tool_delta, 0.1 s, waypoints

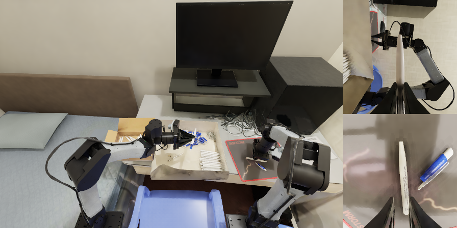R 437 758 399, 4 100 5, -31 6 -95, 21. L 77 584 408, 100 8 6, 7 -99 8, 9. Camera 791, -2 72 70, 100 3 0

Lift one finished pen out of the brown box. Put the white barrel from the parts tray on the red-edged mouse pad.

R485498504499494491501 L500499500499500500495
